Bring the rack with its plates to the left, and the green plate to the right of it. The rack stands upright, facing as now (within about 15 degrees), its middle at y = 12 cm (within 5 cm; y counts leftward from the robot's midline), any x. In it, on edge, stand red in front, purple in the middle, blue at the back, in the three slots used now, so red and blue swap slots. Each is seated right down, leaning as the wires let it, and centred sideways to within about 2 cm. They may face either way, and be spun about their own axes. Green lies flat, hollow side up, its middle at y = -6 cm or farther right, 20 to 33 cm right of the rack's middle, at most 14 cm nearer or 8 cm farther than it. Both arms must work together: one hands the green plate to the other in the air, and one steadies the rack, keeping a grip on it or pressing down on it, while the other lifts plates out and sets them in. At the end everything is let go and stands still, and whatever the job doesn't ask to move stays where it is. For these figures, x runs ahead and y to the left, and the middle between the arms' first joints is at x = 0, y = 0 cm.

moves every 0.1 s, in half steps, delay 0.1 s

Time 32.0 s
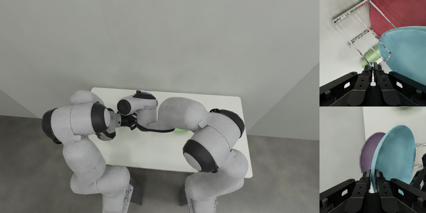C560 R461739402509578562487562423008e536638297 L463777382587545520514439578003e422643317

R503392512
R500390504
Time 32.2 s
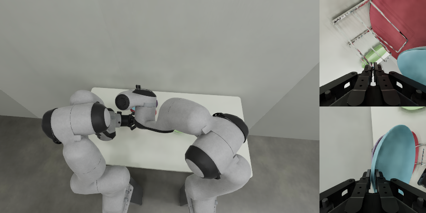C560 R462727404510576564487564425008e537637292 L463777382587545520514439578003e422643317

R502386504
R502386506
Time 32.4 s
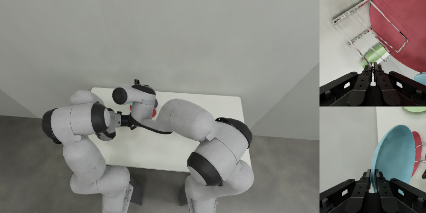C560 R462715405510576564487565425008e538636288 L463777382587545520514439578003e422643317

R505418548
R510448587
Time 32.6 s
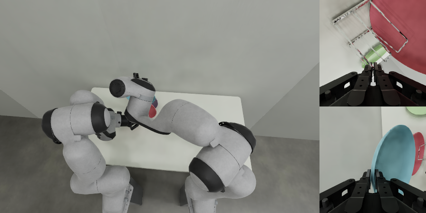C560 R462704406510576564487565425008e539635286 L463777382587545520514439578003e422643317

R513486625496500500492
R512500632
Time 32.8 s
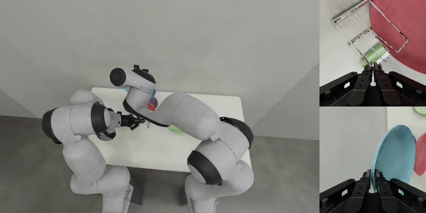C560 R464700417510577563487564424008e538636292 L463777382587545520514439578003e422643317

R505500626496500500492
R507498626
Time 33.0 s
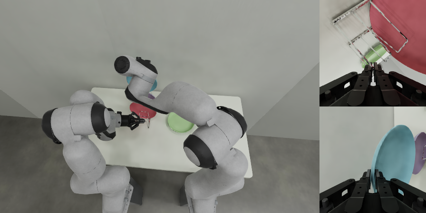C560 R465701430510578562487563423008e537640303 L463777382587545520514439578003e422643317

R508530604
R506566578500502498492
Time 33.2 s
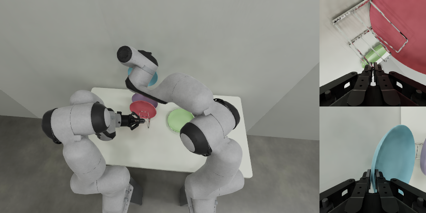C560 R466702443510579561486562422008e536644313 L463777382587545520514439578003e422643317

R498592530
R495582510
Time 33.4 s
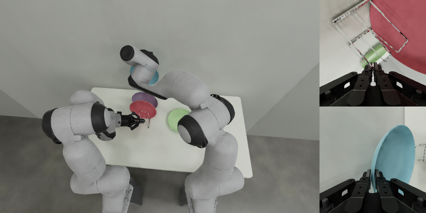C560 R467711449511579560486561422008e534648320 L463777382587545520514439578003e422643317

R500554498
R502536500
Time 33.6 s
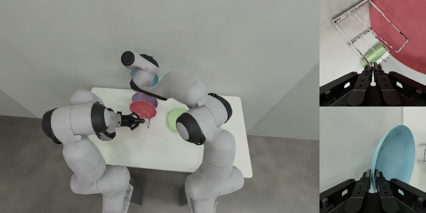C560 R466720450511579560486561422008e534650322 L463777382587545520514439578003e422643317

R500512504
hold
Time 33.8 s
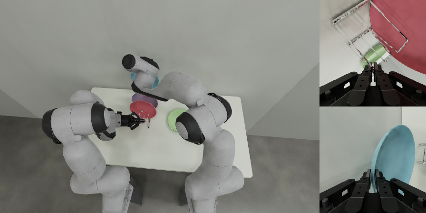C560 R466723450511579560486561422008e533650323 L463777382587545520514439578003e422643317

R498496500
R500496500
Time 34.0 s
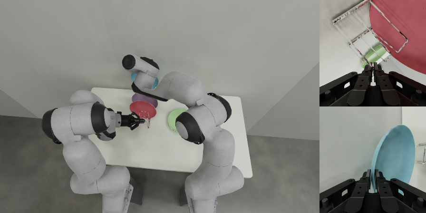C560 R466723450511579560486561422008e533650323 L463777382587545520514439578003e422643317

R502496500
hold
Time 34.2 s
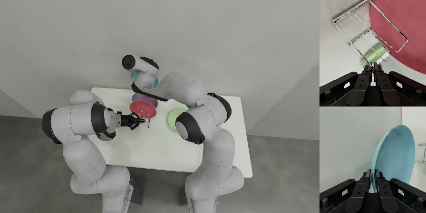C560 R466723450511579560486561422008e533650323 L463777382587545520514439578003e422643317

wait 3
R500522496
R497544492
R495574486
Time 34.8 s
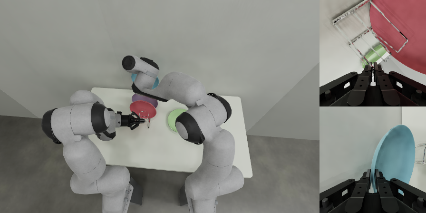C560 R466725449511579560486562422008e533650323 L463777382587545520514439578003e422643317

R497586486
R499590486
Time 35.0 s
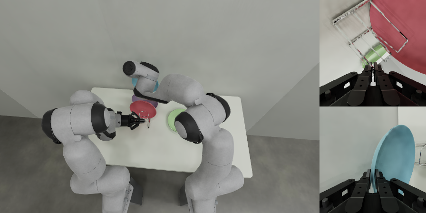C560 R466733447511579560486561422008e532651324 L463777382587545520514439578003e422643317

R497590488
R497584490
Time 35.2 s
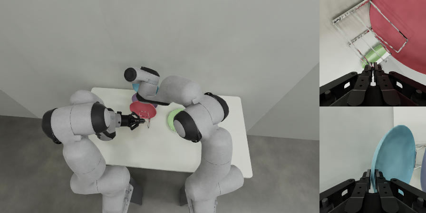C560 R466743446511579560486561422008e531653326 L463777382587545520514439578003e422643317

R495570492
R498538496
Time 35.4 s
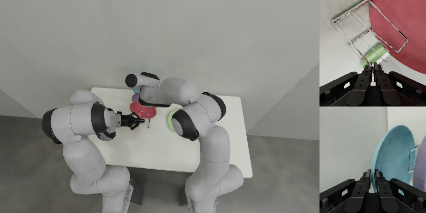C560 R466752444511579560486561422008e530655328 L463777382587545520514439578003e422643317

R498522498
R498506502500500502514
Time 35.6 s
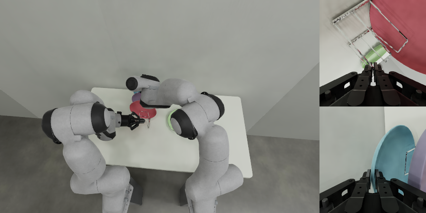C560 R466756444511579560486562422008e529656329 L463777382587545520514439578003e422643317

R498504500498500502512
R498502500498500500511
